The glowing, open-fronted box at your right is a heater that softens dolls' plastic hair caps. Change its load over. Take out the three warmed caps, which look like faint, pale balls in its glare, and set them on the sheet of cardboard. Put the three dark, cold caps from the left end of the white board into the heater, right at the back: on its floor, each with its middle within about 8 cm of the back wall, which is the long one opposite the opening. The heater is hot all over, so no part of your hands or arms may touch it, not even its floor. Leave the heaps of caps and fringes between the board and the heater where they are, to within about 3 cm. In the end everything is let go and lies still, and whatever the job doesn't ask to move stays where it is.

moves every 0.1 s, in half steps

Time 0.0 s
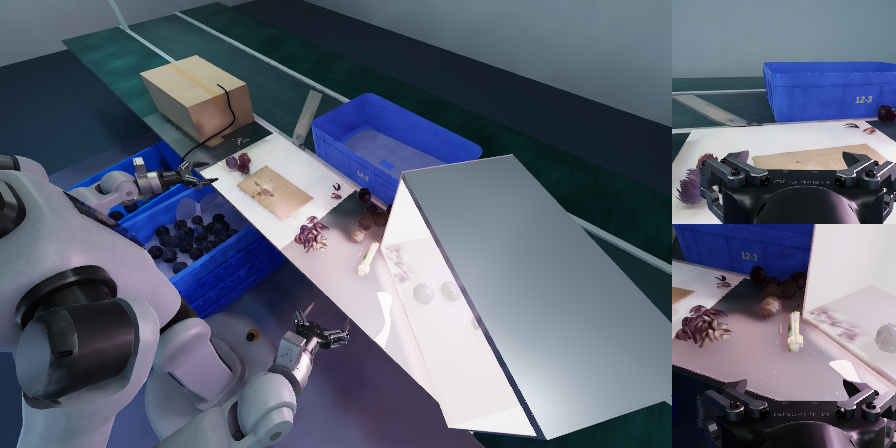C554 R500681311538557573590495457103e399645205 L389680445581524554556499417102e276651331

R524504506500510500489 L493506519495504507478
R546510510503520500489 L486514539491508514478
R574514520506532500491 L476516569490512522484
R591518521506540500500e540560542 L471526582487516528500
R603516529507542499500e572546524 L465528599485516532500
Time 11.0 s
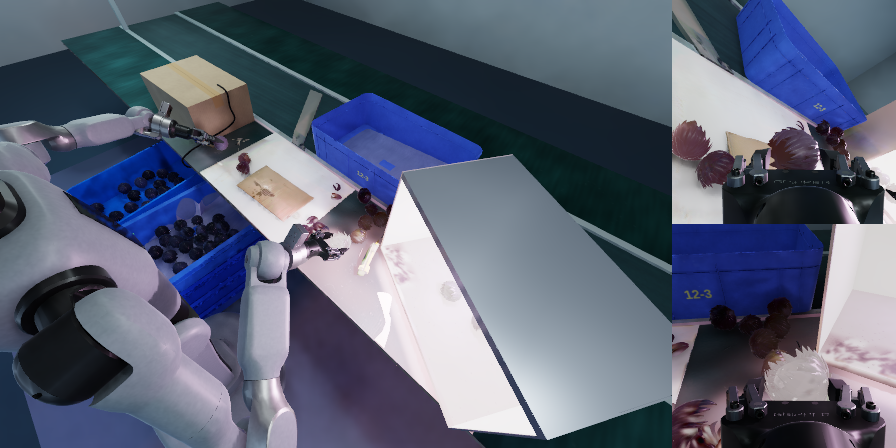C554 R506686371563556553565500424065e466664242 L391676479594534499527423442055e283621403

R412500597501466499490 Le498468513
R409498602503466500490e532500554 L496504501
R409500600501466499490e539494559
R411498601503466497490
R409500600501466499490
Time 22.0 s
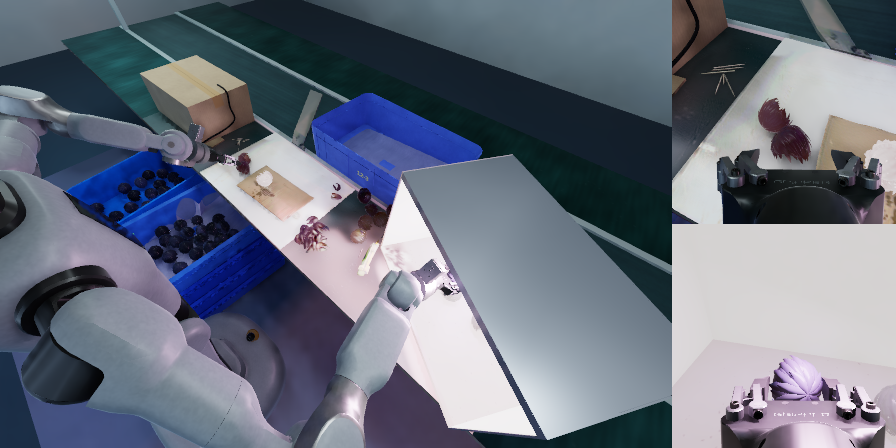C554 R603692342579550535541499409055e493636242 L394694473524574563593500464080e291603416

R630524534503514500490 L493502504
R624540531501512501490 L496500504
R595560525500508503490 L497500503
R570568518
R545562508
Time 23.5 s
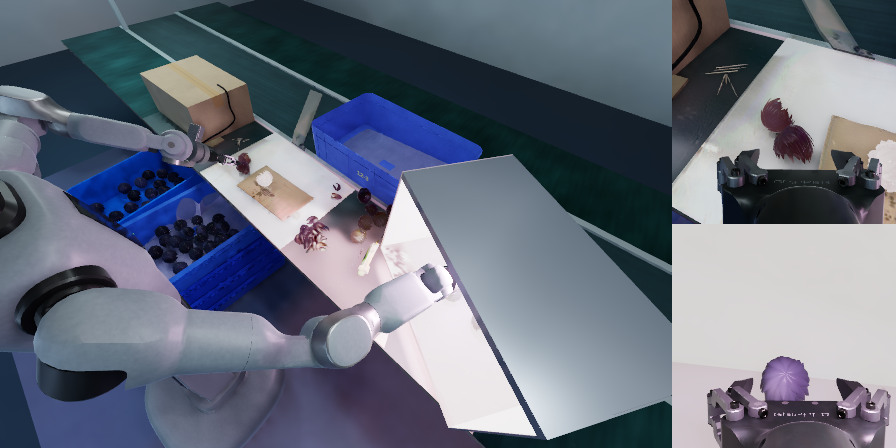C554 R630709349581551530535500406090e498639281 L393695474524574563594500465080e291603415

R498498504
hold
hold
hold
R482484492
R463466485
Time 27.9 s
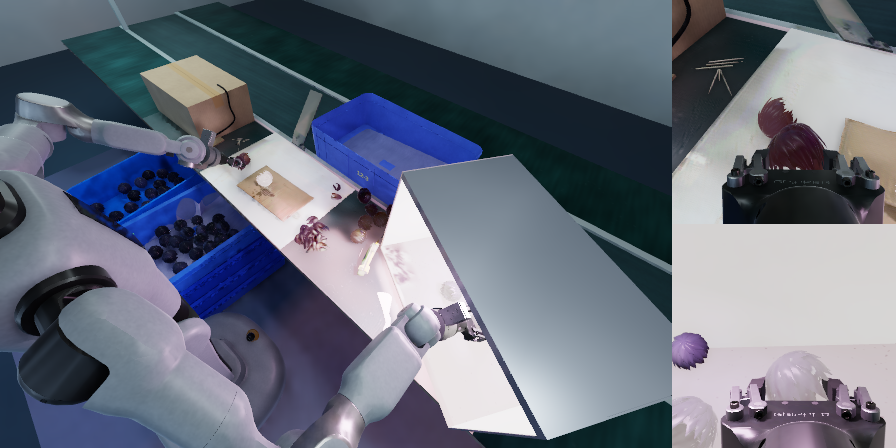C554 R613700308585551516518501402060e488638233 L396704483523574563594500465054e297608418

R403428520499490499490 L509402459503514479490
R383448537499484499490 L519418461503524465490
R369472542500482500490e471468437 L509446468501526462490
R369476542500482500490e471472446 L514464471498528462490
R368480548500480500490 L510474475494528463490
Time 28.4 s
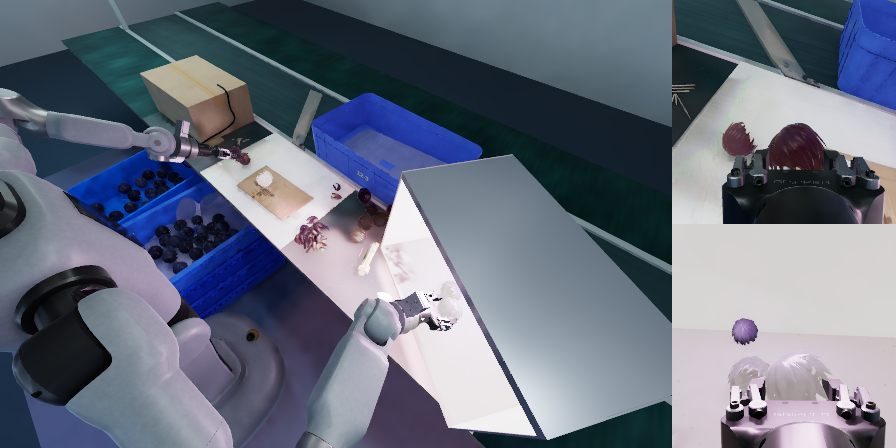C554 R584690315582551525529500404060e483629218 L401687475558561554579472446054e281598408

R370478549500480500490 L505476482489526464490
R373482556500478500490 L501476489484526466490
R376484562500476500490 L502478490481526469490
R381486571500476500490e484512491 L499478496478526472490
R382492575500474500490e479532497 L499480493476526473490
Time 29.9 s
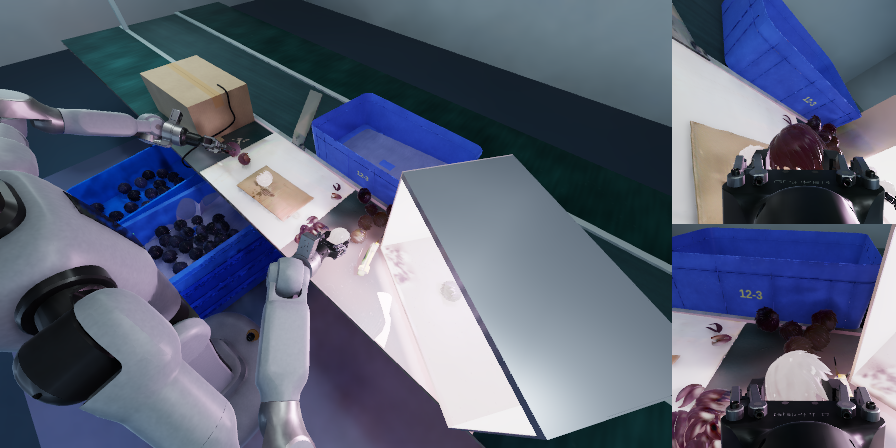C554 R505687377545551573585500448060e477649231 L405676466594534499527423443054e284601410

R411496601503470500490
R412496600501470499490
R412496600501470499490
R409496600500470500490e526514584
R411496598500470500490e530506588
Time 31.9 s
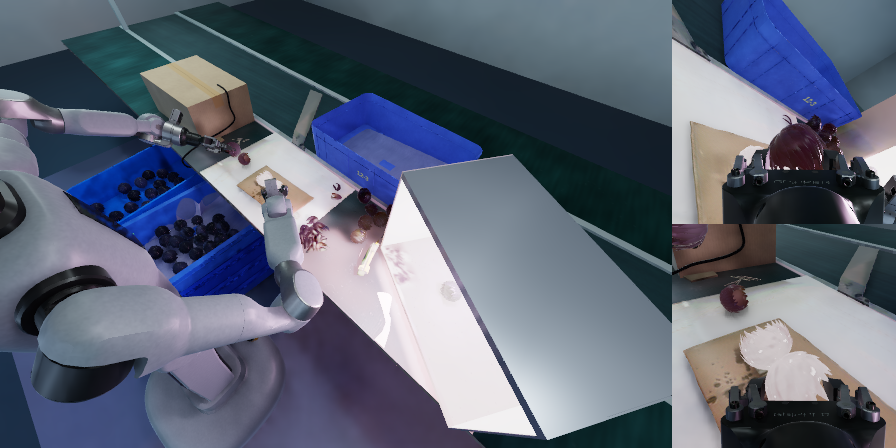C554 R438709452479551584597500524070e478655303 L405676466594534499527423442054e284601410

R497504500501500501529
R496500498501500501512
R496502498
hold
hold
R504478483 L521502484497504500490
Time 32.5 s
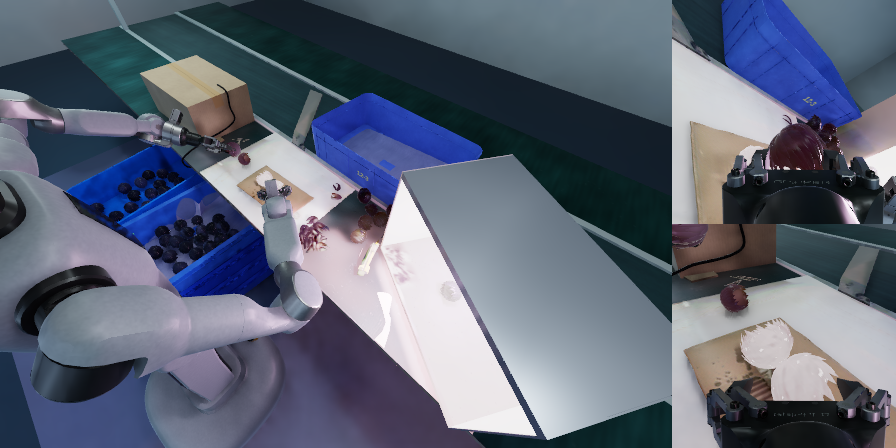C554 R437709451479551584597500525091e479654302 L405676466594534498527423443054e285602410

R508456466 L544504469495508497490
R524430446503500500500 L575504449489516494490
R529416434506498500500 L590502439486520494490
R543406425510496502500 L601502436483522493490
R548402422514496504500 L601504436483522493490
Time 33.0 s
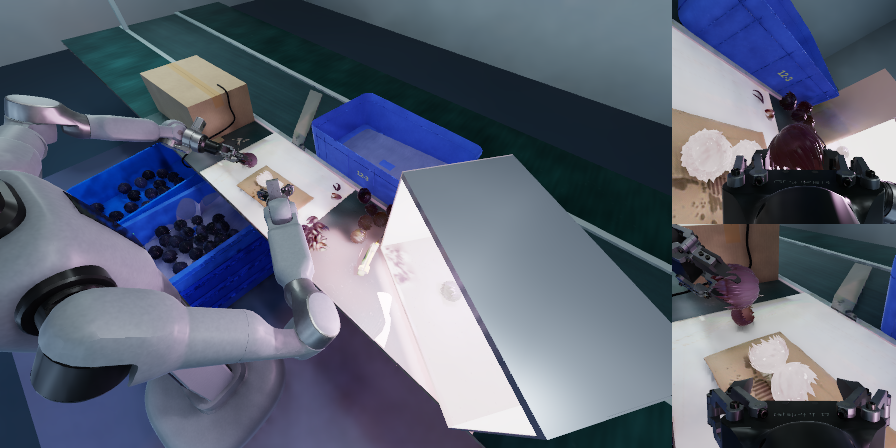C554 R444691436477547585596500526091e488650287 L426678451593530480516415449054e296611416

R555408424514496504500 L606504435485522495490
R550414426512494505500 L603504435483522496490
R542430442510496502500 L597504438483522496490
R535442452508498500500 L591508443483522499490
R514466474 L575506458487516501490
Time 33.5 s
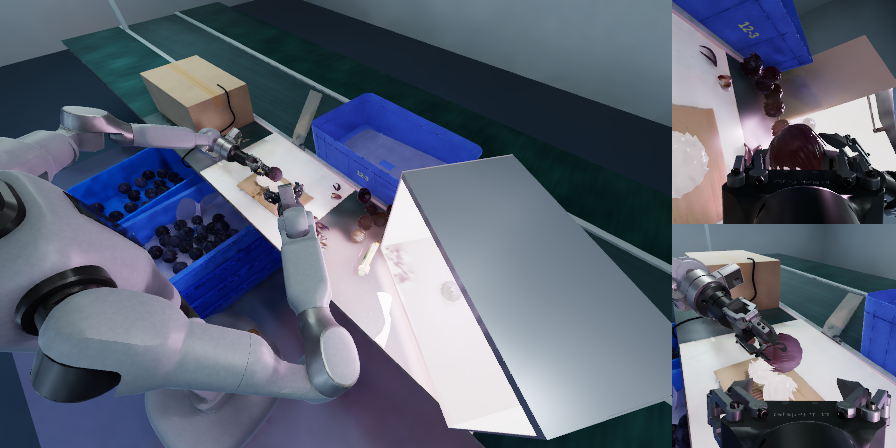C554 R455674422473538588595500530091e496642268 L451680434588523457504408461054e316621423

R508488491 L561502470492512500490
L528502489494506500490
L508500500
L495500507
hold
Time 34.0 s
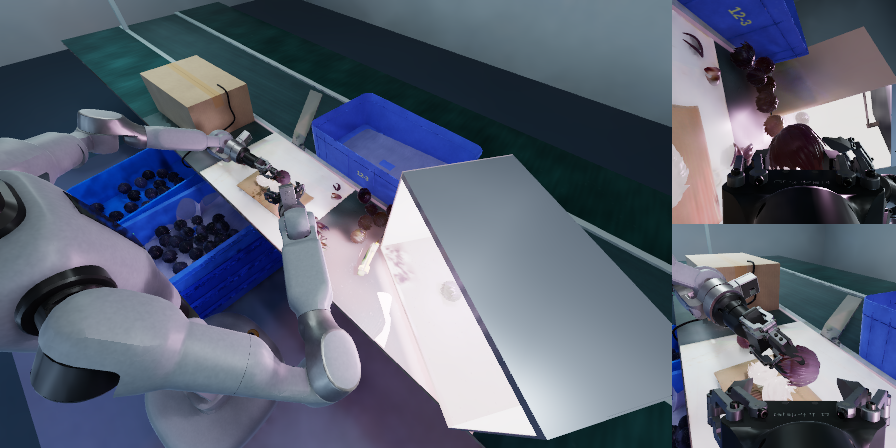C554 R455673421472538588595500530091e496642267 L456681431586521453503407464054e324624424

hold
hold
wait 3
L505490479
L509482459
L514472434
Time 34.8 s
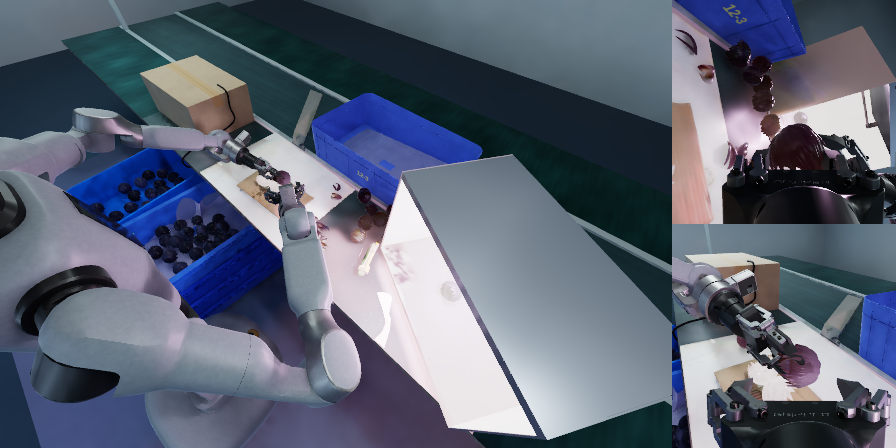C554 R455674421472538588595500530091e496642267 L457678427586521454503407463054e321622424

L516470422e476474503
L514472426e484470506
L511478437
R500500500500500500460 L505488463
R500500500500500500460 L501494483
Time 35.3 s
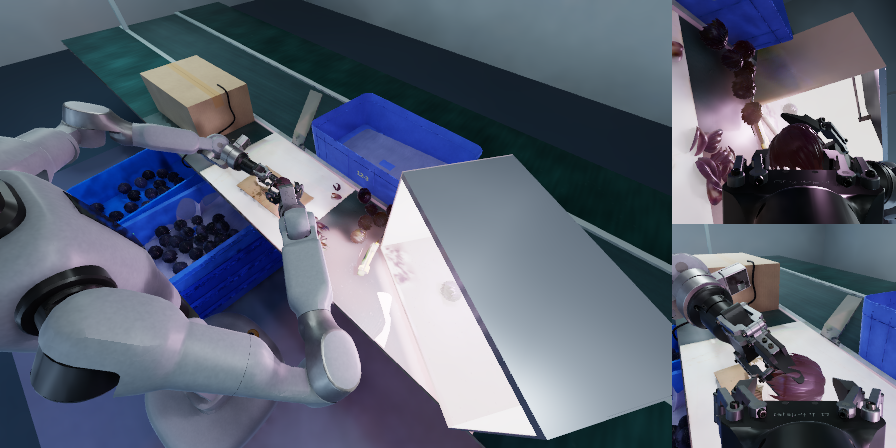C554 R455674421473538588596500530073e496642267 L460673414586521453503407464054e318618424

R500500500500500500460
R497500500500500500460 Le504488504
R493500501499498501460 Le504488504
R493500501499498501460
R494500500500500500460
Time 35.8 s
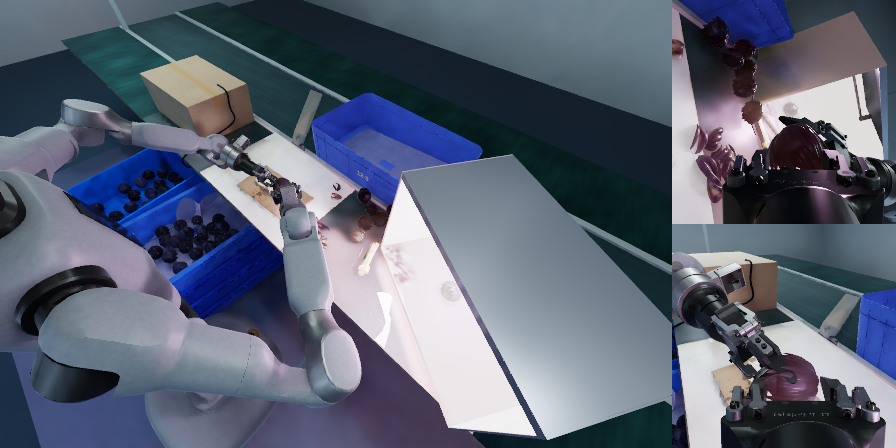C554 R456674421473538588596500529056e497641267 L459673413586521453503407464054e318617425

R494500500
R494500500
R494500500
R494500500
R494500500
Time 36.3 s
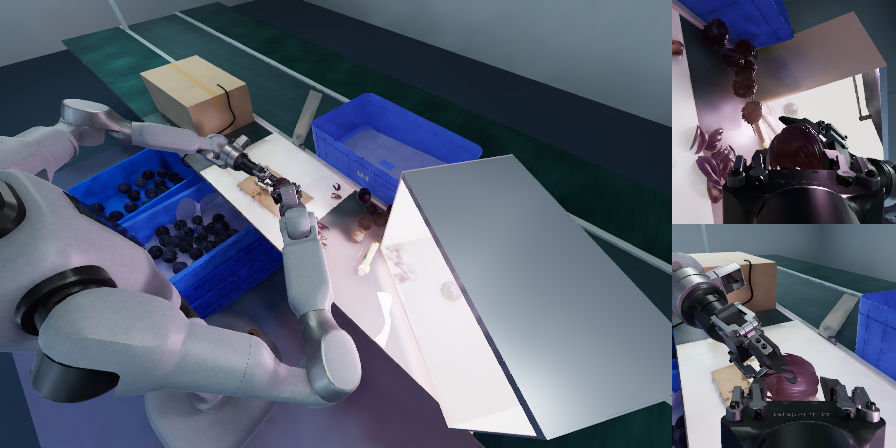C554 R456674421474538589596500529056e496641267 L459673413586521453503407464054e318617425

R494500500
R494500500
R494500500
R494500500
R494500500
R494500500 L501498501500500500527
R494500500 L499498501500500500527
L497498503500500500523
R517500501 L490502504501500501508
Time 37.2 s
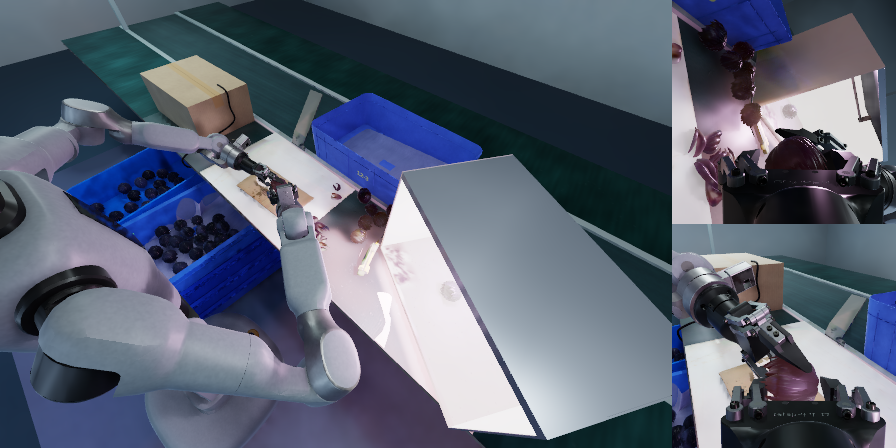C554 R453674421471538588595500531056e496641266 L460672414586521453503407463079e317616425

R527490476 L466496516e484472503
R533478452 L445492525e472464501
R544472420500506500490 L421492546506498500500
R551472404500510500490 L406494557511496501500
R577490400499524499490 L405500574524486503500
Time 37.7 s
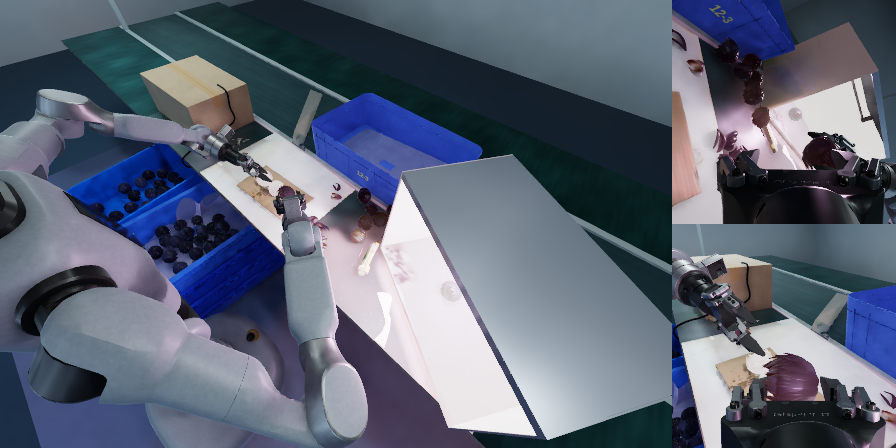C554 R464669405478538590597500524056e497634249 L443670426588524458504410457080e307609423

R592502405496534498490 L412508578535482503500
R596516406494538500490e473464398 L422516575542482505500
R600518411496538498490e470464409 L430518575542482508500
R600522411496540501490 L432518574542484511500
R603522411496540501490 L429518577542484514500
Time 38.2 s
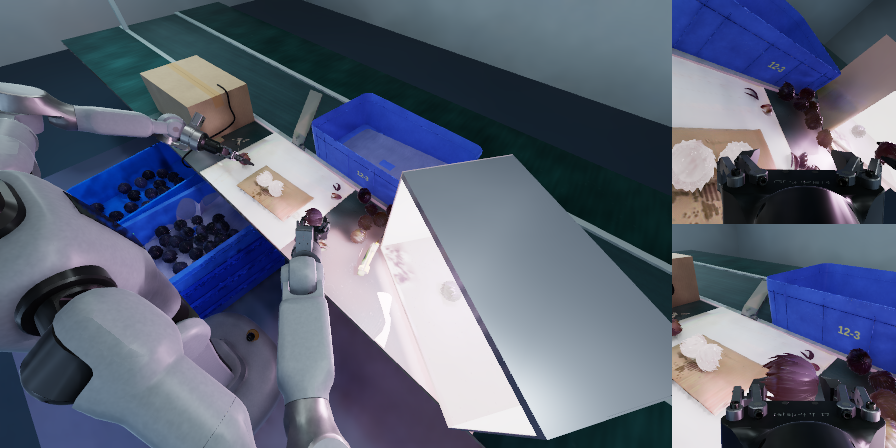C554 R489673383509541591599501489056e492623227 L424675448590541486519433428080e290601415

R601522412494540500490 L427518581542484517500
R603524411494540500490 L427518581541486519500
R601522412496540501490 L426518585540488524500
R603522411494542500490e485462468 L423520588538488528500
R603520411494540500490e487468474 L421530592535490530500
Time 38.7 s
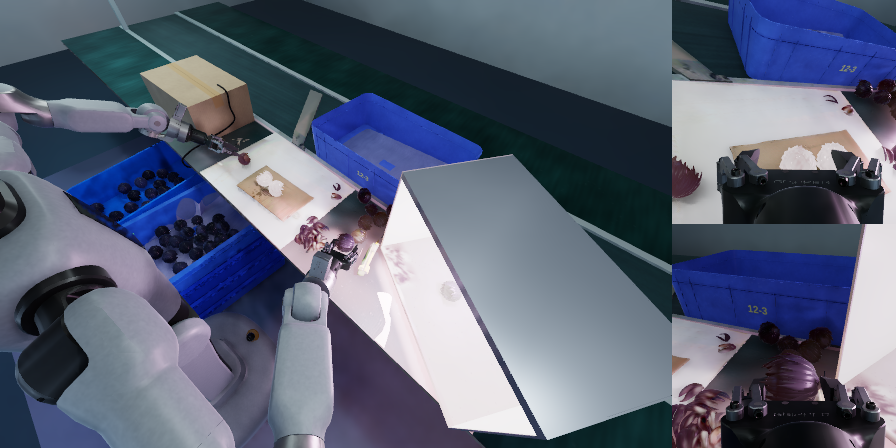C554 R515678361541545580589501454056e489611217 L405680471580559515539469413080e281597408

R601520412496540501490 L420540590532492533500
R607522410496542501490 L421550589525492534500
R607522413496542501490 L424556583521492532500
R610522416496540501490 L439552567514494525500
R614520417496538501490 L449548548509496522500e511518509
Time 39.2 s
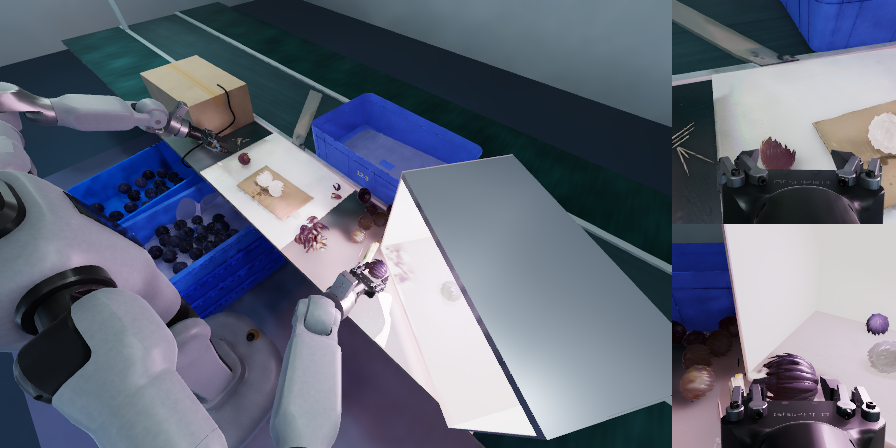C554 R540684340564549559567501426056e488607215 L389692491561572532548498412080e283597410

R621520425497536500490 L467532526503496513500e505516503
R626518431497536500490 L487512509
R631518445499532501490 L494504500
R634516455500528500490e494566514 L493506498
R639516467501526499490e494582524 L493506498
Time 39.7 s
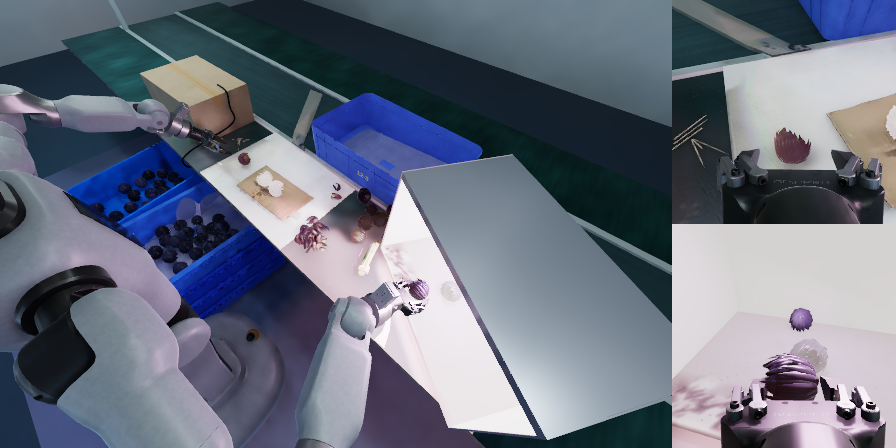C554 R571690326577551539545500411056e488615218 L386694493559574534549501413080e283599410

R638524471500524500490 L495504497
R640522483500520500490 L496504498
R645514489501518499490
R643516493501516499490
R642518494501516499490
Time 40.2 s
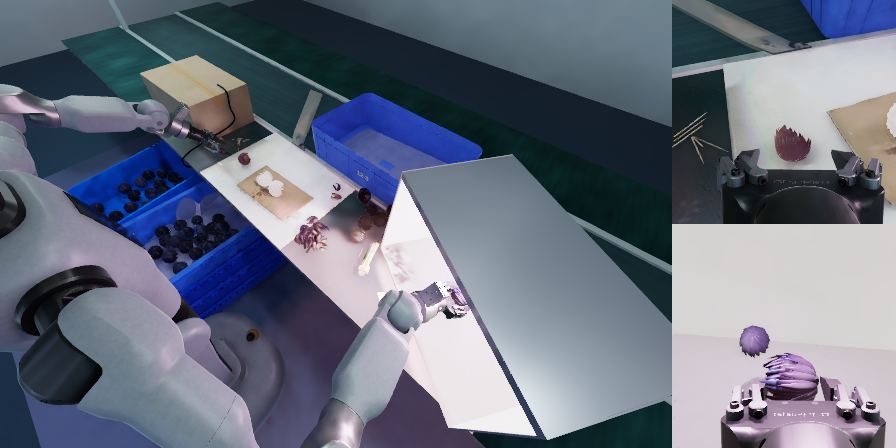C554 R604696324582551527532500405056e491633233 L386694493558574534549501413080e283599410

R638526495501514499490e519558606
R636528497501514499490e523546622
R615540497501512501490
R593542503500508500490
R561542499
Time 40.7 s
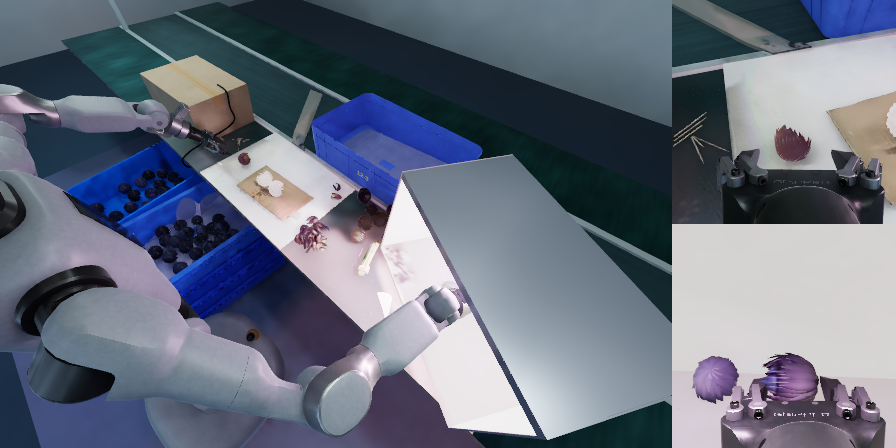C554 R631705326584550523526501403056e496641260 L386694493558574534549501413080e283599410

R540538497
R523522493499502501536
R512508495499502501536
R506498498500502500532
R503498500500500500514
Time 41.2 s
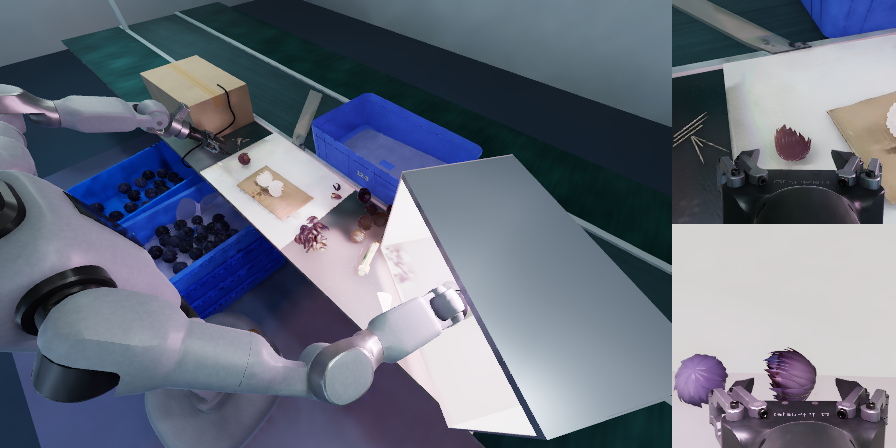C554 R635709326584551521525500403090e497640268 L386694493558574534549501413080e283599410

hold
hold
hold
R483478493
R465460491
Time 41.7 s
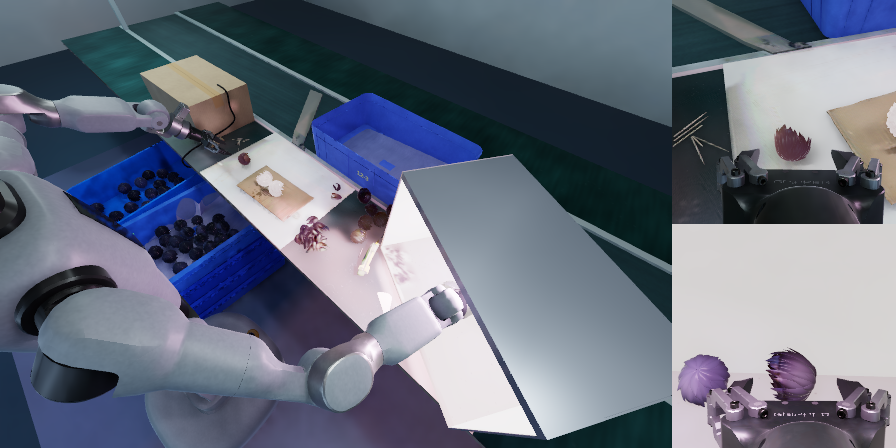C554 R633707325583551521524500403091e497640264 L386694493558574534549501413080e283599410

R441434488
R425418491
R402418501501490499500
R388426509501486499500
R373456517499486499500e463482404
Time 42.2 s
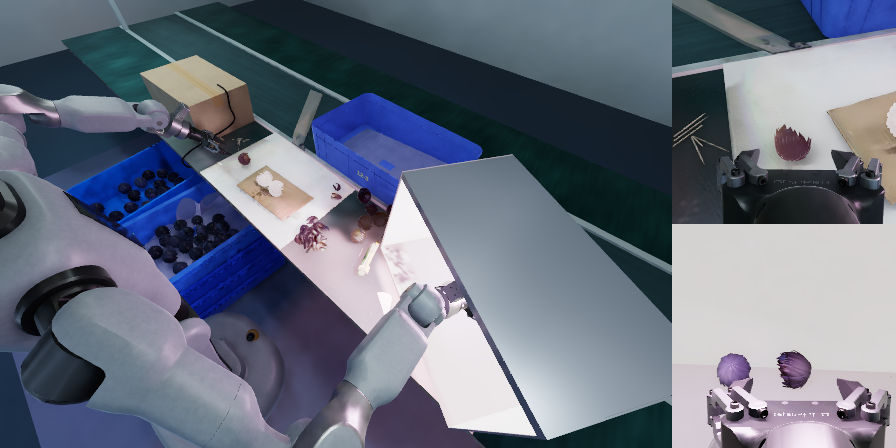C554 R612690323583551524527500404091e491636237 L386694493558574534549501413080e283599410

R367474525499486499500e462488421
R367502525501490501500
R377512518500494500500
R399520515
R418522514
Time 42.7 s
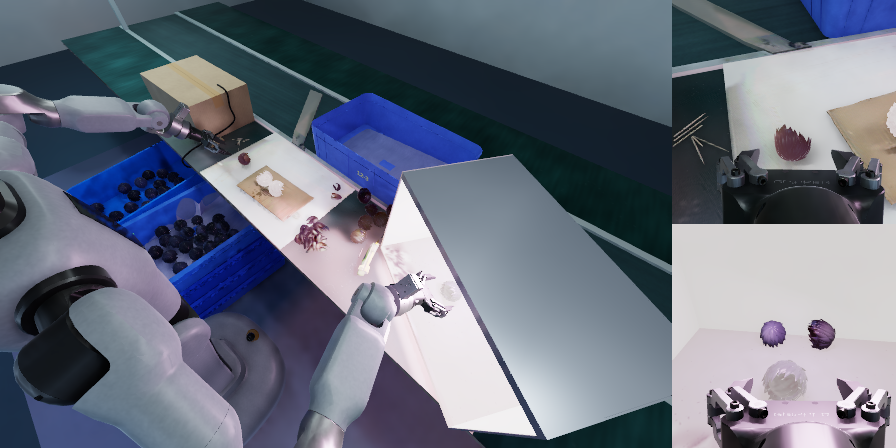C554 R583691327582550528533500405091e485635225 L386694493558574534549501413080e283599410

R457512506
R483506502e490508495
Re493508498
hold
hold
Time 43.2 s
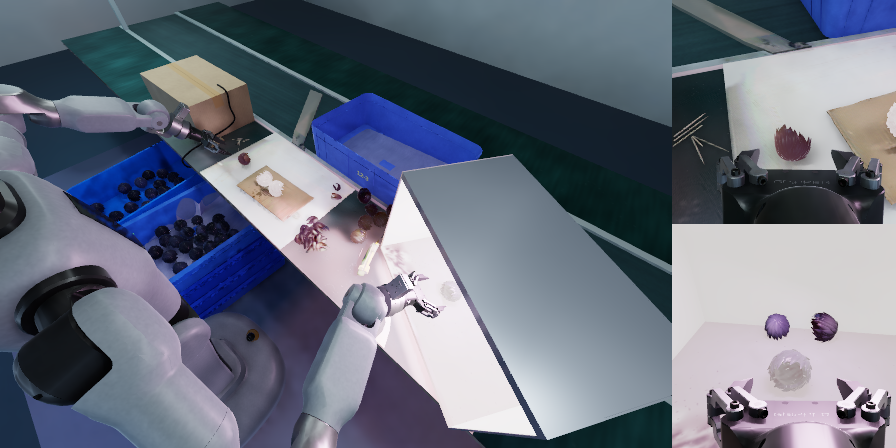C554 R580692327582551528533500406091e483637225 L386694493558574534549501413080e284599410

hold
R517516507 L511518506
R536530513 L521538511
R558548518 L532560517
R570556521 L534570526
R570558518 L531570526
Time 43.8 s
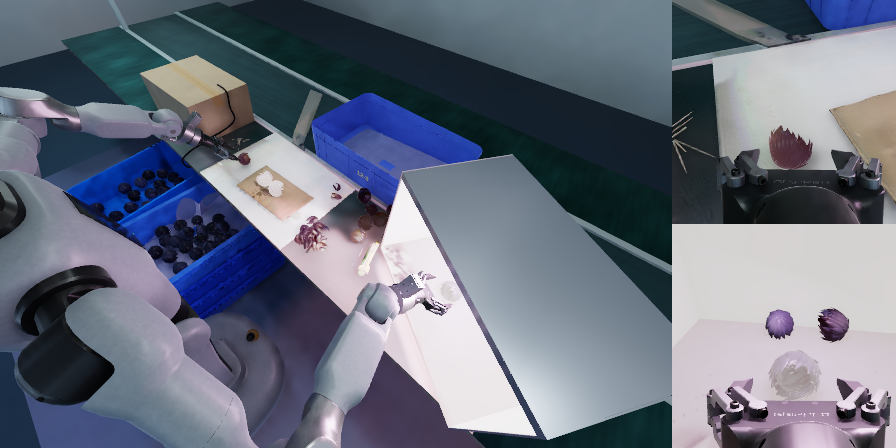C554 R591701332581550529534500406091e484643233 L393706496559574533548500412080e292605415

R564552515 L527564524
R552540510 L519548521
R541532507 L516536518
R524518503503500500460 L506520513500500500460
R511508501503500500460 L502510506499500501460
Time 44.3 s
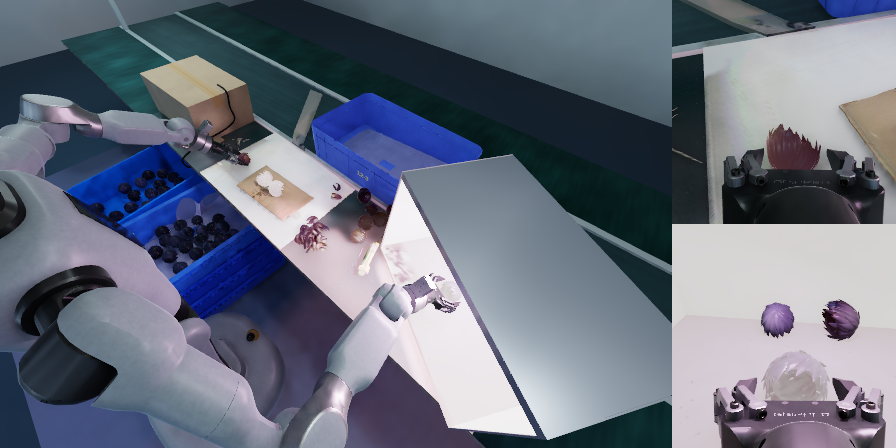C554 R600709335581550530534501406076e486648243 L397716500559574533549500413062e300611419

R506502498500502500460e495508507 L500502506500500500460
R504500499500502500460e494508505 L501500501500500500460
R501500499500500500460 L501500501500500500460
R502502496499500501460 L503500500500500500460
R502500496
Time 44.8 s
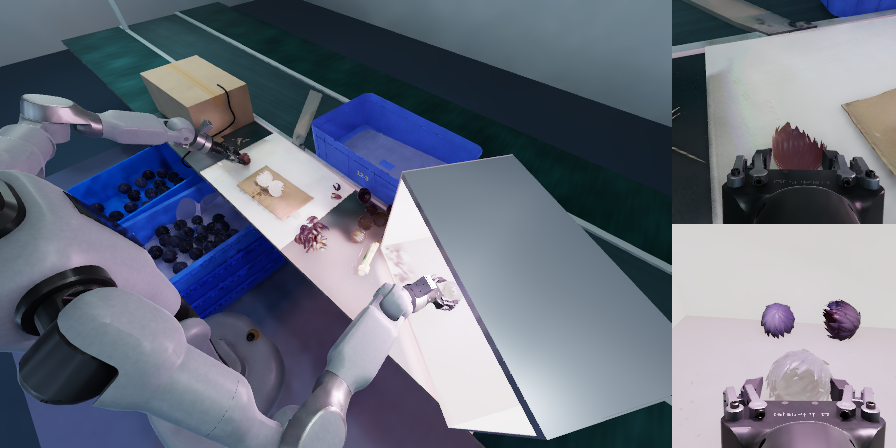C554 R600709335581551530534501406069e485648243 L397716500559574533549500413053e300611419

R502500496
hold
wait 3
R488476495 L493476495
R475450490 L486450491
R451422499500496497490 L481412485500498497490
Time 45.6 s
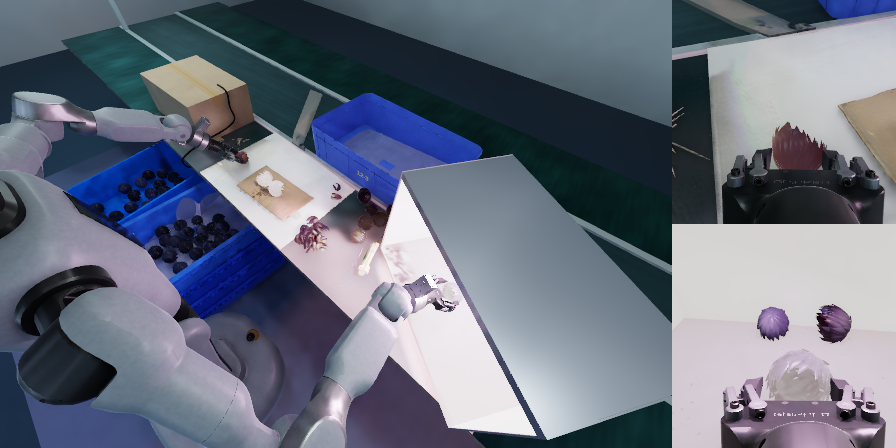C554 R597703333581551528533500405069e485646239 L395710498558575533549500413053e296608418

R430410506503494497490 L483390478499498493490
R401426530501486499490 L511394450491498478490
R384446547501480499490e477492456 L535410426485496468490
R370468559503478500490e472504466 L551438409478496463490
R370476559503478500490 L553456410474496462490
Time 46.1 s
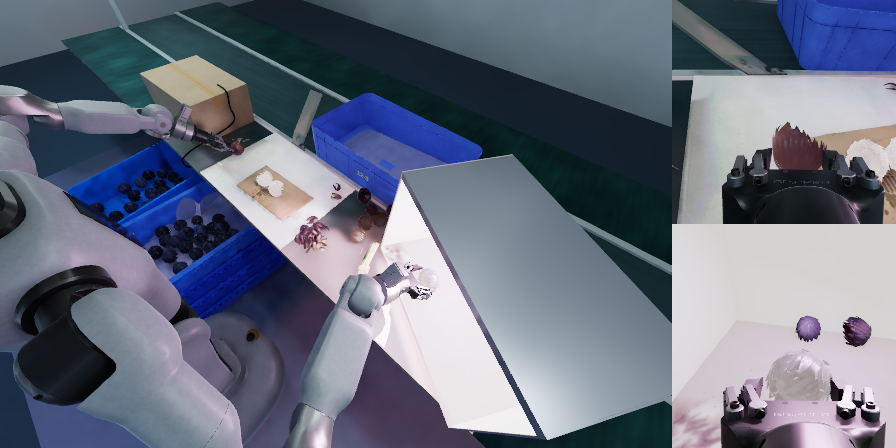C554 R572690340577551538544501410069e481642227 L400689484572563527551478417053e284600411

R371478566501476499490 L552466414470498463490
R377480567500474500490 L549466416467500465490
R377488575500470500490 L546466422466502468490
R382488578501468499490e484520503 L545466425465502470490
R382492584501466501490e485526510 L542470430463504474490
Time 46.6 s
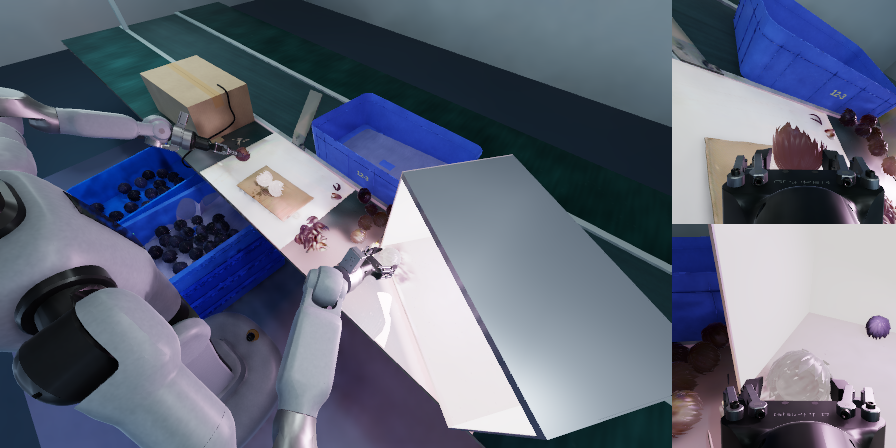C554 R544687356566551555564499423069e479643226 L413680464589545510538440430053e283600409

R384496587503466503490 L541472432466506477490
R390494593503464500490 L531478448473504481490e504520502
R391494594503464500490 L522484459477504486490e503520500
R392494596503464500490 L513486478488502492490
R394494597503462500490 L504492499
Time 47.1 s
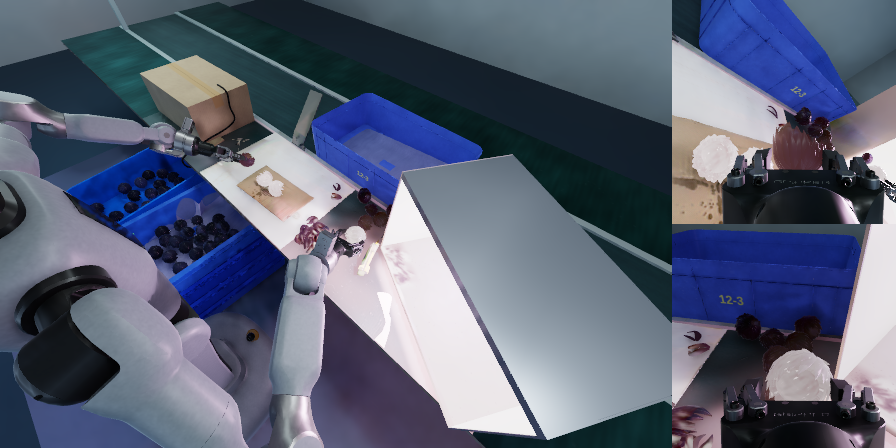C554 R517687378546551573585500447069e480648233 L420676453594535499528423442053e284603410

R395494596501462501490 L498496504
R398496593501464501490 L500496503
R397494595503464500490 L499496501
R397498595501462499490e526508568 L499496501
R398496593501462499490e530502575
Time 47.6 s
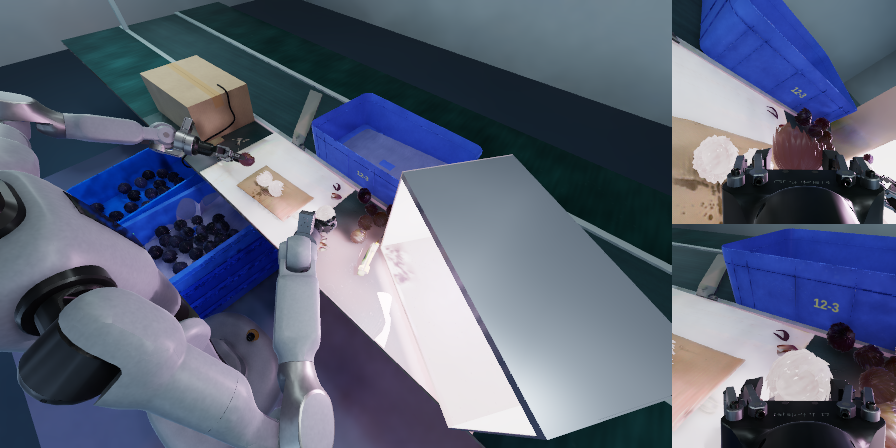C554 R491687400520551584597500477069e484652247 L420676453594535499528423442053e284603410

R401496593501464499490
R397496595501464501490
R397498595501462501490
R401506593501464499490
R405518592501466499490e514492603
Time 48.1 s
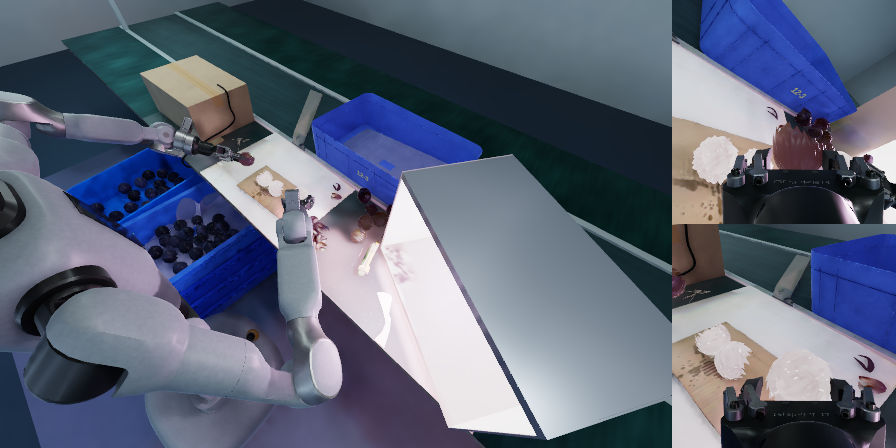C554 R466688423492551586600501509069e487653268 L420676453594534499528423442053e284603410

R416546586500472500490e503496596
R435572577499478499490
R453584558500484500490
R468578542500490500490
R486562523
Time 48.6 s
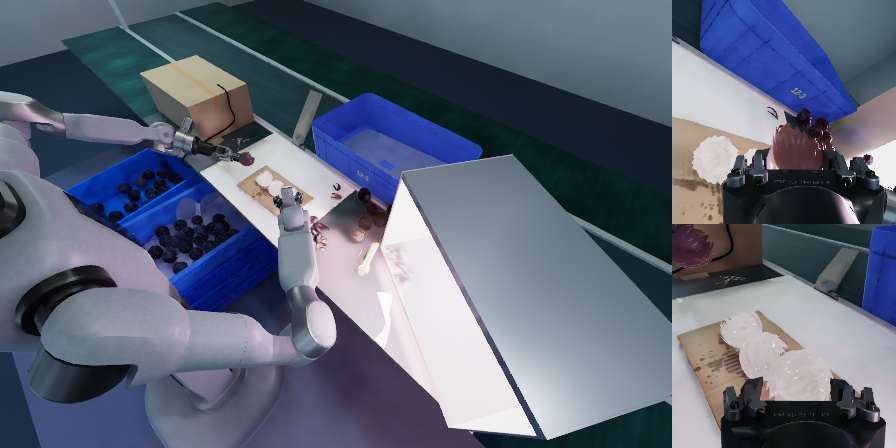C554 R454705437479550584597501524069e485654286 L420676453594534499528423442053e284603410

R488546513
R491524508500498500523
R490514501500498500523
R490502504501498501520
R490500501500498500507
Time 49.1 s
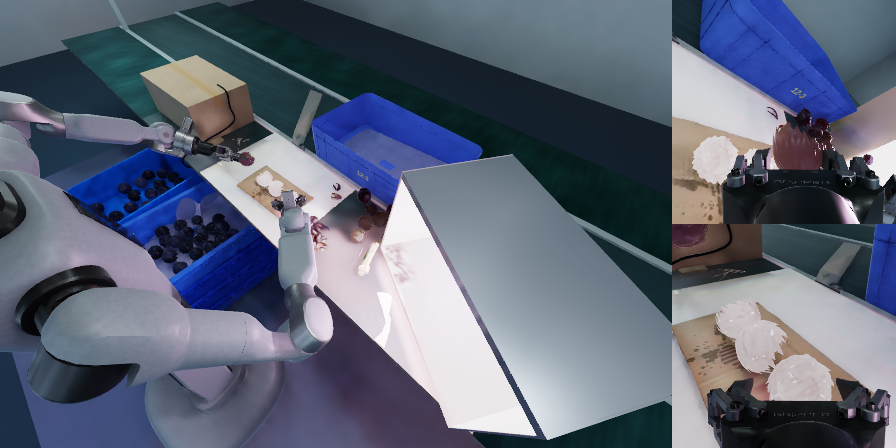C554 R454710438479551584597500524090e483656288 L420676453594534499528423442053e284603410

R490500501
R489498502
R491496502
R493496501
R496498501
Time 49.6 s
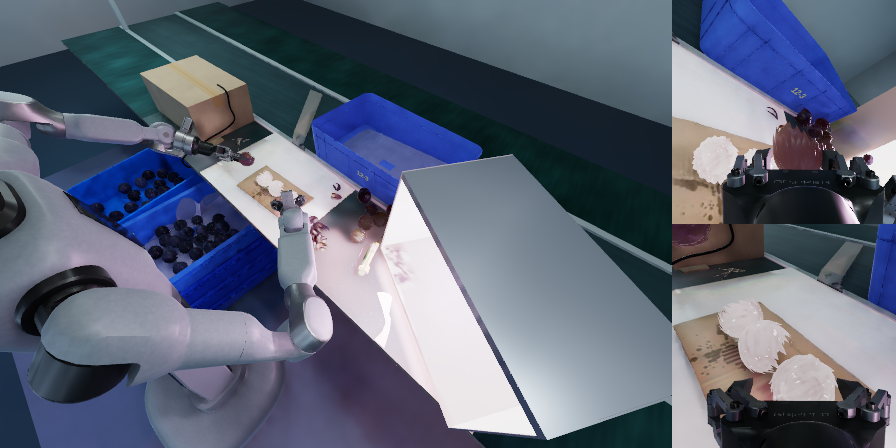C554 R453710438479551584597500524091e483655288 L420676453594534499528423442053e284603410

hold
hold
hold
R504480483 L522502486496506498490
R509458465 L544504471492510497490
R524430446504500502500 L574504453489516494490
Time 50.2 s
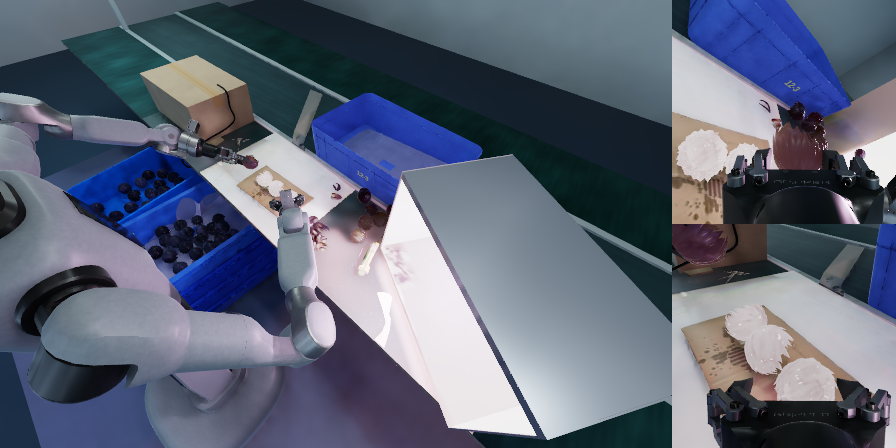C554 R453704434478550584597500525091e486654283 L426677449594533493524421444053e288607412

R534416433507498502500 L587504447486518494490
R544410423510496502500 L600506438485522495490
R551408419511496503500 L603506435485522495490
R555412424511496503500 L604506437485522495490
R554416428513496502500 L604508437483524496490e597562521
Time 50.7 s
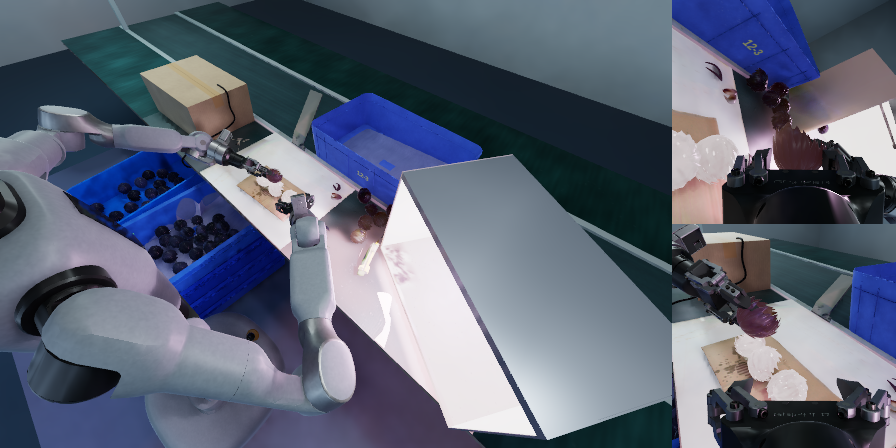C554 R464682416474542587596501529091e494644263 L451678430592526470510412453053e307620420

R543430440510498502500 L598510442483522499490e601556517
R536448450507498502500 L594510449483520499490
R517470474e498492467 L575510460489516499490
R510492491e494504487 L561508470492512500490
L529506490496506501490
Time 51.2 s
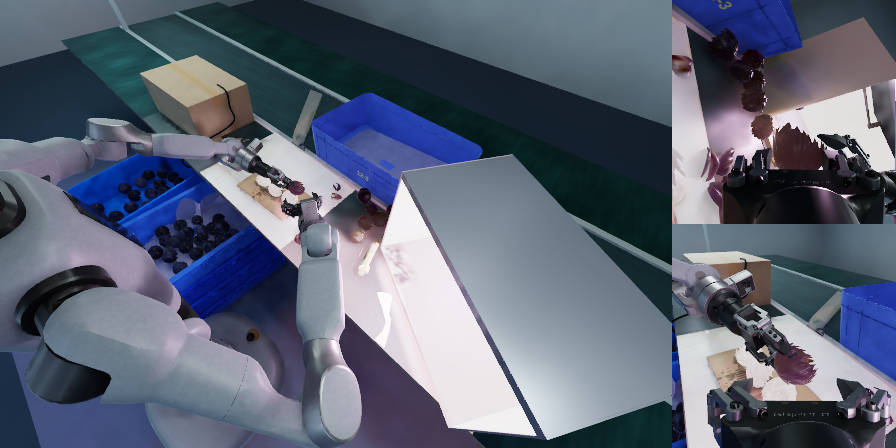C554 R470674408472538588595500530091e495639252 L471680418586521453502407463053e328629422

L508504500e517488507
L498502507e504486507
hold
hold
hold
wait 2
